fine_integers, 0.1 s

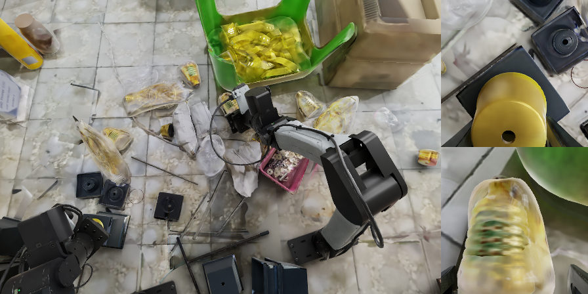R 467 -162 31, 66 20 -72, 28 -96 0, 81. L 213 317 137, 30 19 -94, 50 -87 -1, 48. Camera 148 1 765, 28 -9 -96, -30 -95 0
46740,-16171,3088,-27919,-4046,-11169,8144,21309,31682,13720,-28911,-7703,-5251,4800

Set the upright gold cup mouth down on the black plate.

47800,-15550,3084,-27605,-4128,-11646,8176,21386,31683,13781,-28918,-7717,-5308,367
